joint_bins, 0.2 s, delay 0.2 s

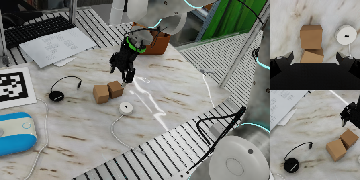R joints 4 -24 -5 112 26 45 69, 560 -42 104, -2 18 -98, -100 -2 1, 86. Camera -33 464 831, 49 -52 -70, -54 -81 23

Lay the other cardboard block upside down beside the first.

124 128 130 128 128 128 127 234
